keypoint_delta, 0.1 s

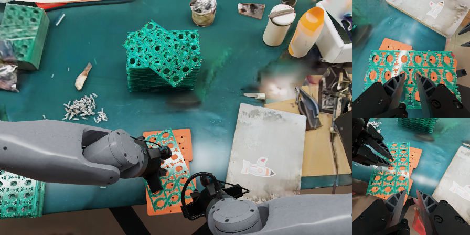R 65 770 140, -18 86 47, 94 0 35, 23. L -39 807 203, 38 91 16, 36 1 -93, 22. Camera 858, 0 92 40, 100 0 0

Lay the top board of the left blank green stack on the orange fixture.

R500500500504500502496500499 L508500501492500521508500480
